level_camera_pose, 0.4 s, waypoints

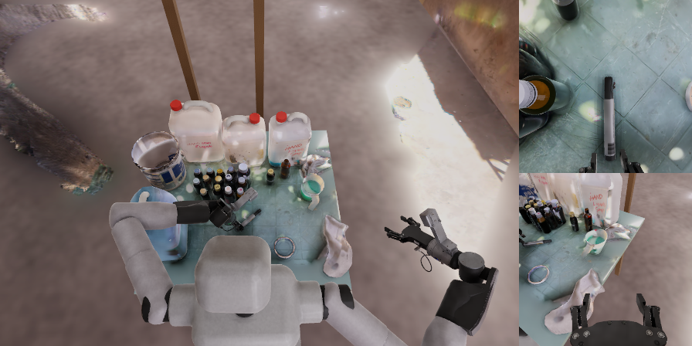R 479 998 352, -43 58 69, 85 2 52, 70. L -105 1246 443, 17 97 16, 69 0 -72, 36. Camera 1298, -1 87 49, 100 1 0
R620750338457558569585502552070 L474811361517597516569500428036

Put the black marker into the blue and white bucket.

L475821360517597516569500428036
